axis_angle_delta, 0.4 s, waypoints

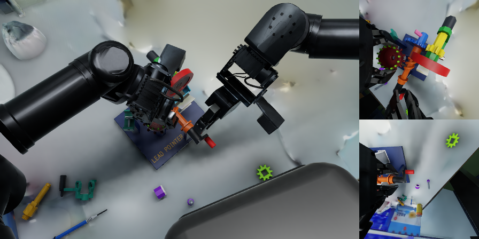R 304 -77 173, -22 60 -77, -27 72 64, 32. L 361 27 181, -1 0 -100, -71 -70 1, 66. Camera 164 42 907, 23 -9 -97, -36 -93 0

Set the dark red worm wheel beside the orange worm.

right position: 0.0 0.0 0.0; rotation: 0.27 -0.92 -0.29 0.1; gripper: 3.2
left position: 0.2 0.0 -0.2; rotation: 0.15 0.30 -0.94 0.2; gripper: 4.0
